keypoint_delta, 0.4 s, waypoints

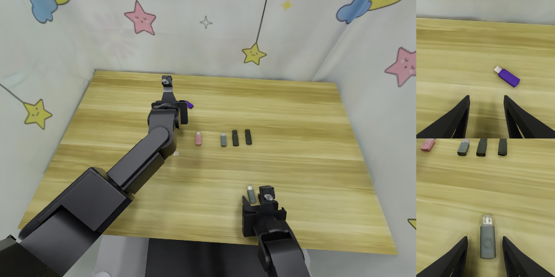R 130 534 101, -10 64 76, 99 1 12, 43. L -107 496 392, -2 65 76, 100 0 3, 43. Base. Camera 547, 1 88 48, 100 -1 0

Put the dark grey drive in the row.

R503500502546502504461500494 L483502483503500501494498501 B500500500
